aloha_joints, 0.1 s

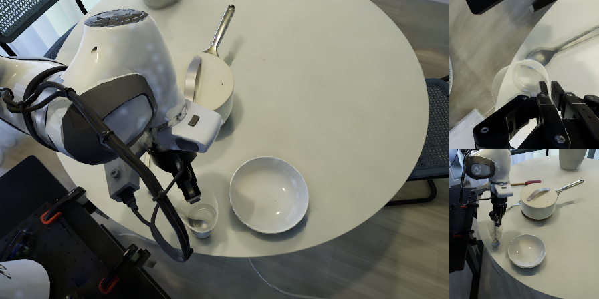R joints -25 -7 10 -154 -30 143 33, 365 -158 133, -12 -30 -95, 41 85 -32, 8. Camera 273 -321 671, 35 30 -89, 65 -76 0
[-0.443, -0.119, 0.166, -2.690, -0.520, 2.491, 0.577, 0.10]

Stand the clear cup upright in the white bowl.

[-0.450, -0.001, 0.147, -2.532, -0.452, 2.450, 0.488, 0.09]
